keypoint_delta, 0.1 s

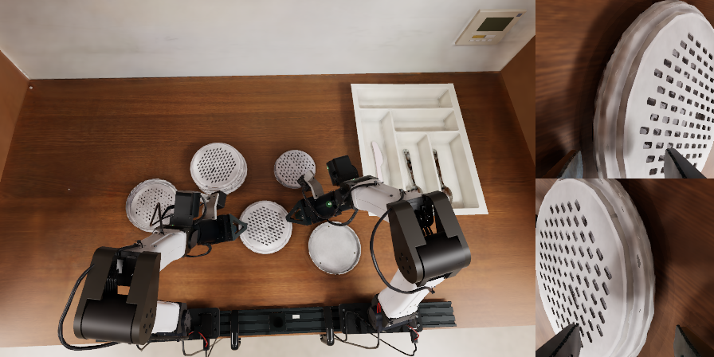R 91 896 231, -73 67 -13, 60 73 33, 47. L -64 902 201, 70 68 21, 70 -71 -2, 41. Camera 931, 2 93 36, 100 -2 0

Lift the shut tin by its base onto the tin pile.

R500501500504506501500499498 L499498500505495500499502502
